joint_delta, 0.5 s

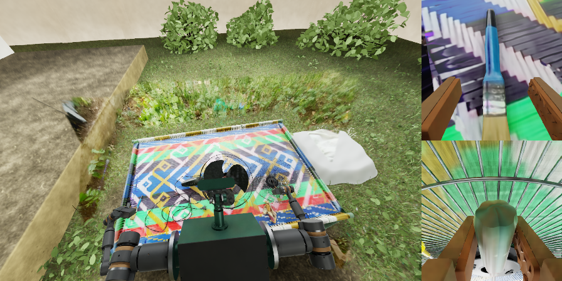R joints 160 -74 79 60 18 -62 2, 477 -586 39, 34 -1 -94, 0 100 -1, 20. L joints -128 -61 77 -77 -61 46 48, 451 697 73, 62 -17 -76, -26 -97 1, 45. Camera -115 33 1442, 68 -3 -73, -8 -100 -3

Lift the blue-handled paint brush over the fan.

R475516507610501419523519 L408468558638516429533501
